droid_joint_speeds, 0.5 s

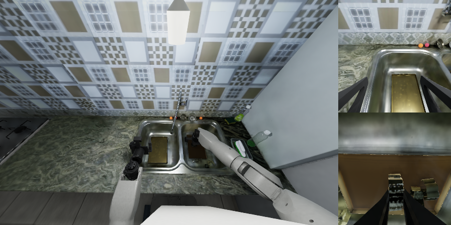R joints -29 -25 52 58 37 -23 62, 571 -190 -109, 0 1 -100, 100 -1 0, 22. L joints -30 3 2 -125 3 26 0, 454 237 193, 94 -1 -35, -1 -100 0, 89. Torso joints -100. Base. Camera 156 59 805, 67 0 -74, 1 -100 0

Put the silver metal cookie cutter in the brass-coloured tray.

[0.00, 0.05, 0.01, -0.11, 0.00, 0.05, -0.04, 0.62, 0.00, 0.00, 0.00, 0.00, 0.00, 0.00, 0.00, 0.01, 0.000, 0.000, 0.000, 0.000]
